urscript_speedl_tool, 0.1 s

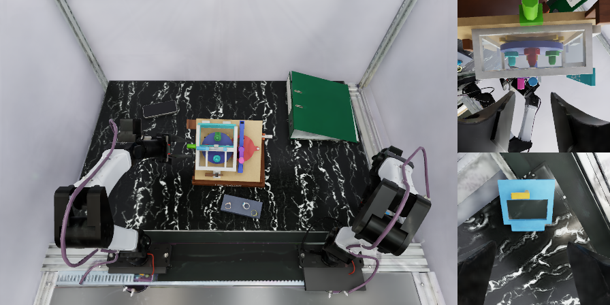R 467 909 324, 36 89 -27, -56 -3 -83, 85. L -145 792 487, 74 55 40, 3 -61 79, 44. Camera 968, -1 86 51, 100 1 0

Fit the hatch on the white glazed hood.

speedl(in_tool([-0.002, 0.001, -0.006, 0.01, -0.01, -0.02]), a=5) # right
rq_move(4) # right
speedl(in_tool([0.000, 0.000, 0.000, 0.00, 0.00, 0.00]), a=5) # left
rq_move(125) # left
